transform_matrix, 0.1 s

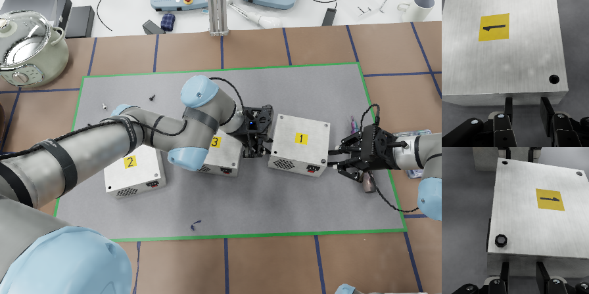R 464 -302 69, 25 63 -73, 96 -26 10, 32. L 511 -130 68, -7 -56 -83, -96 25 -9, 32. Camera 180 -21 815, 41 3 -91, -3 -100 -4
right matrix: 0.127 0.961 0.247 0.464 0.731 -0.259 0.632 -0.302 0.671 0.100 -0.735 0.069; gripper: 0.032
left matrix: -0.261 -0.963 -0.067 0.511 -0.789 0.253 -0.560 -0.130 0.556 -0.094 -0.826 0.068; gripper: 0.032

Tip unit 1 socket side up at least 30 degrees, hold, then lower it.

right matrix: 0.104 0.957 0.272 0.462 0.736 -0.258 0.626 -0.300 0.669 0.135 -0.731 0.067
left matrix: -0.282 -0.958 -0.039 0.506 -0.783 0.254 -0.568 -0.131 0.554 -0.130 -0.822 0.067
